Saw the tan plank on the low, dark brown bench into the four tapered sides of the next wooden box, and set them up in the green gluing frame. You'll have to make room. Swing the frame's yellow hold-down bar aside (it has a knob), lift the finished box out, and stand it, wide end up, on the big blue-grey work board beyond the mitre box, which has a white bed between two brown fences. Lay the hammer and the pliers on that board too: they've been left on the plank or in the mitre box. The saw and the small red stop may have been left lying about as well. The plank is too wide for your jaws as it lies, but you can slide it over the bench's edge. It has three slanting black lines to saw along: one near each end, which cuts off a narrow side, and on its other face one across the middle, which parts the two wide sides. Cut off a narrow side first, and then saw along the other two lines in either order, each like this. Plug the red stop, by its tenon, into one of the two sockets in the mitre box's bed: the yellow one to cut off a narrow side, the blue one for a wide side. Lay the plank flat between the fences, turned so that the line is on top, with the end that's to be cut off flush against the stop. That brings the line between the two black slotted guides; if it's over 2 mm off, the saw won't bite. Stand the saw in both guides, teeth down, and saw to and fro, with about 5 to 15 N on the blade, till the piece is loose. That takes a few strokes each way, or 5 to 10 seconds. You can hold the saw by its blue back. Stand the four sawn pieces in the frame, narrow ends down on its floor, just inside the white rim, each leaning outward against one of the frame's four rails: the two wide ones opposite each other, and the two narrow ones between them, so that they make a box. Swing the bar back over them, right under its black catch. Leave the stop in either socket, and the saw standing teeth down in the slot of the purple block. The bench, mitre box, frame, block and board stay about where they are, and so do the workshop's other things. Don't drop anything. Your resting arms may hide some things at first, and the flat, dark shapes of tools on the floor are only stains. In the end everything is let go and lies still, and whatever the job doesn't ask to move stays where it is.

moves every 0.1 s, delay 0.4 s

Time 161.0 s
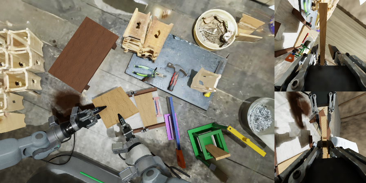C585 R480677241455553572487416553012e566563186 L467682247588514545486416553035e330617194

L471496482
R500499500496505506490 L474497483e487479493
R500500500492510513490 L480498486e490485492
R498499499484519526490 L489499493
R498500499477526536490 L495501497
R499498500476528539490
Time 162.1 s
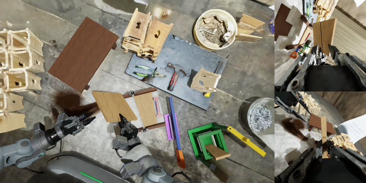C585 R480677241455553572554452569012e575572171 L453680240588514546486416552035e323607192

R499497502477529538490
R498497501477528539490
R496496500477528540490 Le500502494
R498496501477528539490e499522471 Le500503494
R498496502477528539490e498523470
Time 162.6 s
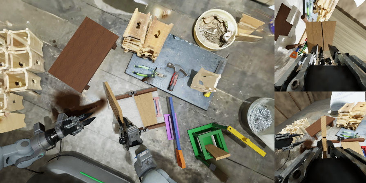C585 R480678241456553572589533530012e579583155 L453680240588514546486416553035e323607192

R497496502477528539490
R497496501483521529490
R498496501490513519490
R498496501496506509490
R499497501500502503490e498506492
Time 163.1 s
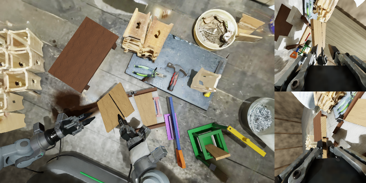C585 R480678241456553572541584463012e579592143 L453680240588514546486416552035e323607191

R499497501e499504494
R499498500
R499498500
R499498500
R499498500
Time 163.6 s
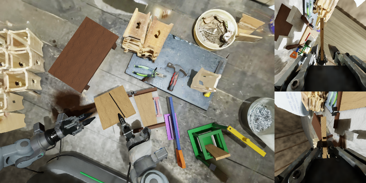C585 R480677241456552573513584447012e578596138 L453680240588514546486416552035e323607190

R498498500
R498498500
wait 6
L510502504
L519503508500501501500
L523502512
L522501514
L521503513
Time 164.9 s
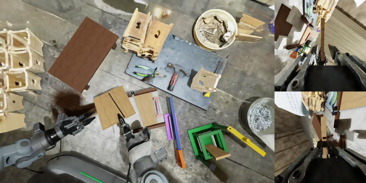C585 R480676241456552573512584448012e578597138 L454680240588514545487416553035e323608190

L520503513
L512502508501500500464
L504500504501500500464
L499500501500500501476
L500500501500500501489
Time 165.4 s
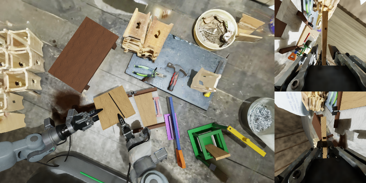C585 R480676241455552573512584448012e578597138 L464682245588515544488416553035e328616190

L500500501500500500489e500501496
L500500501500500500489e500501495
hold
hold
hold
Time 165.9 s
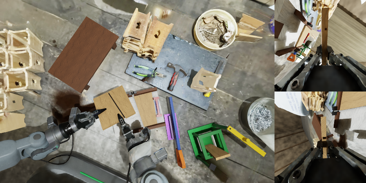C585 R480677241456552573512584448012e578597138 L466682246588515545488416553012e329618190

hold
R500500500500499500525
R500500500500499500525
R501501500500500499521
R503501501499501499507
R502501500
hold
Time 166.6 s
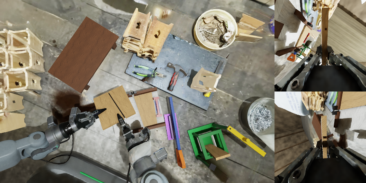C585 R479676241455552573512584448014e578597138 L467682246588515544488416553012e330619189

R502501500
R502502500
R511491486
R520481472
R523494477501494490500 L500509496505503501490
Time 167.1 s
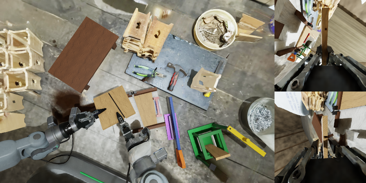C585 R479676241455552573512584447035e578596137 L466683246588515544488416553012e330619189

R519511490502488481500e502489490 L501519492511506502490
R523526503501486475540e501499507 L500530487516509503490
R527534509501484471540 L500533485520510503490
R525536512501482470540 L499535485522510503490
R525536511501481471532 L500534485522511503490
R526535512500479472520 L500536486519509503490
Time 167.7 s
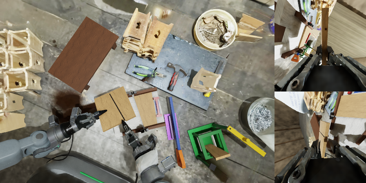C585 R487675233457559568534581452040e580589130 L467686244591511540492410543012e332622189

R526537510498478473510 L499538491516506502490e525524499
R527536512498478473500e494506530 L499536495509504502490e524521497
R528537511497477474500e493507530 L497533501503501501490
R527536511496476476500 L497518504
R528536511495475476500 L499509501
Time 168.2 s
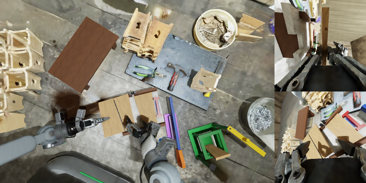C585 R498692238469577555583550476094e580589144 L468701235597500525499400506012e341631190

R525529510496481481500 L500502499
R520523508497486485500
R513513504498493492500
R506505502499498497500
R506502501
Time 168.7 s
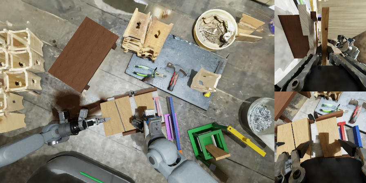C585 R508710242484590540598510516095e576591160 L467711235597500523500400500012e348637189

R504501500
R504501500
R504501500
R504501500
R503501500
